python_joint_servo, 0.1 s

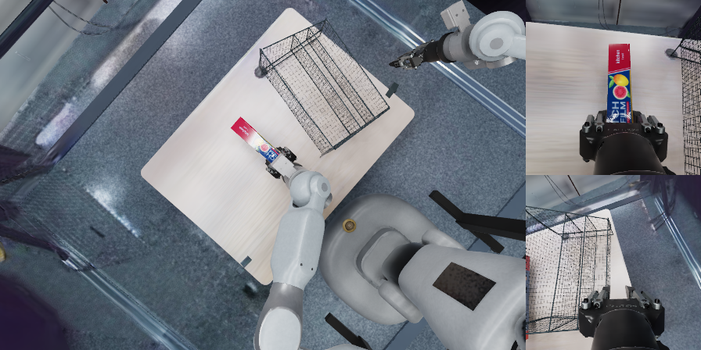R joints 92 22 -133 101 150 -39 32, 502 -403 215, 37 8 -93, -24 -96 -18, 32. L joints 151 67 -97 -87 -142 4 -52, 601 19 56, 49 -9 -87, 0 -99 11, 50. Camera 547 120 1168, 3 -3 -100, -75 -66 0
right.servo_j([1.601, 0.381, -2.325, 1.760, 2.611, -0.683, 0.560])
right.gripper.move(0.032)
left.servo_j([2.643, 1.178, -1.693, -1.521, -2.481, 0.076, -0.908])
left.gripper.move(0.050)

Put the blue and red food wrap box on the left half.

right.gripper.move(0.033)
left.servo_j([2.595, 1.135, -1.686, -1.558, -2.500, 0.101, -0.906])
left.gripper.move(0.009)
